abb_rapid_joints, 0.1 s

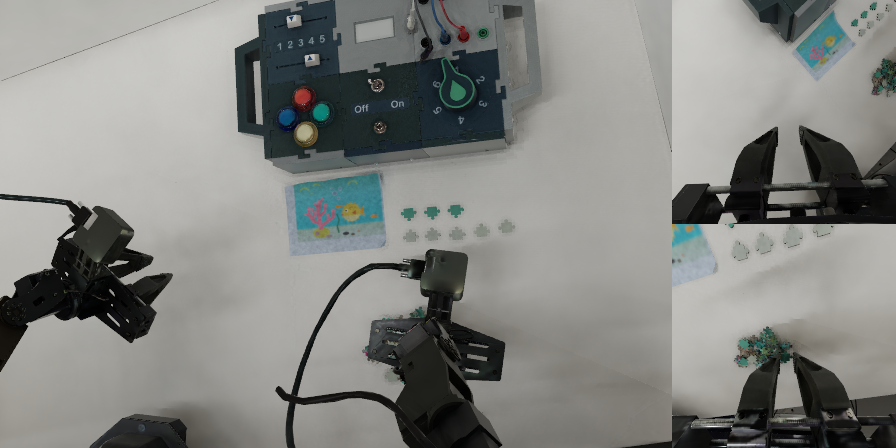R joints 43 15 47 4 25 47, 199 -87 36, 1 9 -100, -12 -99 -9, 16. L joints 4 -11 51 -23 37 57, 282 266 137, 24 -22 -94, -61 -79 3, 30. Camera 292 -200 859, 7 29 -95, 2 -96 -29
T_ROB_R: MoveAbsJ [43.0,15.0,47.0,4.2,25.0,46.8], vmax, fine, tool0;
T_ROB_R: g_MoveTo 16.0;
T_ROB_L: MoveAbsJ [3.8,-10.9,51.3,-23.2,37.5,57.4], vmax, fine, tool0;
T_ROB_L: g_MoveTo 29.7;

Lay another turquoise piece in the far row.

T_ROB_R: MoveAbsJ [42.4,15.0,46.9,3.7,25.2,76.8], vmax, fine, tool0;
T_ROB_R: g_MoveTo 9.8;
T_ROB_L: g_MoveTo 29.8;
